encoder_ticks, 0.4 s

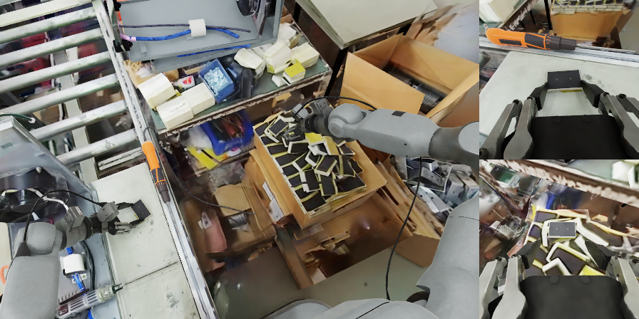R joints 42 38 -106 80 107 -20 0, 657 -311 12, 54 20 -82, 34 -94 0, 86. L joints -18 -33 76 -59 -57 -8 62, 567 293 13, 19 -68 -71, -96 -26 0, 63. Camera 164 103 1012, 40 -18 -90, -40 -91 0
2525,2477,840,2963,3262,1820,2045,86,1842,1670,2916,1374,1401,1961,2757,63

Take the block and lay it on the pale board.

2506,2492,842,2943,3266,1831,2040,86,1842,1669,2916,1374,1400,1961,2757,53
